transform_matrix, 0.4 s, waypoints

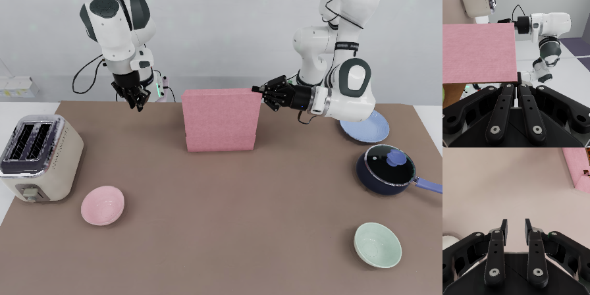R 385 -313 202, 1 -1 -100, 44 90 -1, 28. L 401 83 299, -22 -98 2, -5 3 100, 4. Camera 1052 -32 900, -58 1 -81, 0 100 2
right matrix: -0.897 0.441 0.006 0.385 0.441 0.897 -0.011 -0.313 -0.010 -0.008 -1.000 0.202; gripper: 0.028
left matrix: 0.975 -0.050 -0.216 0.401 -0.215 0.030 -0.976 0.083 0.055 0.998 0.018 0.299; gripper: 0.004

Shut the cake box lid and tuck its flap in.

right matrix: -0.897 0.441 0.006 0.385 0.441 0.897 -0.012 -0.313 -0.010 -0.008 -1.000 0.202
left matrix: 0.871 -0.452 -0.194 0.355 -0.226 -0.017 -0.974 0.079 0.437 0.892 -0.117 0.255; gripper: 0.000
